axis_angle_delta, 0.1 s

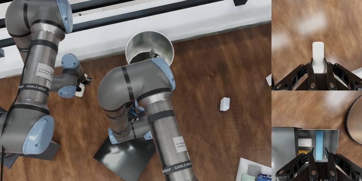R 396 -69 62, 0 0 -100, 100 -8 0, 44. L 387 313 52, -4 -1 -100, -34 94 0, 42. Camera 121 -185 1597, 24 13 -96, 49 -87 0

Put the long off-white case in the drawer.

right position: 0.1 0.1 1.2; rotation: 0.42 -0.41 -0.81 0.1; gripper: 4.8
left position: 0.0 0.0 0.0; gripper: 0.2
